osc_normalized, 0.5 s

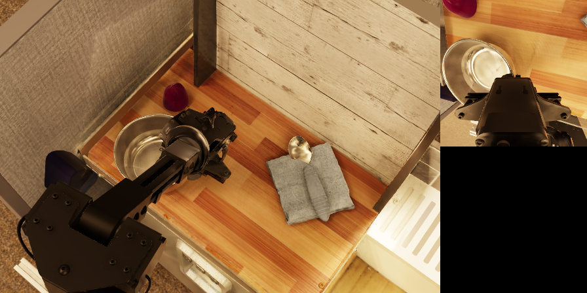R 261 84 56, -6 22 -97, 16 -96 -23, 4. Camera 29 -156 843, 33 26 -91, 63 -78 0

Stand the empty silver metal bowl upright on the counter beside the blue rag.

[-0.015, -0.001, -0.008, 0.001, -0.003, -0.001, 1.00]
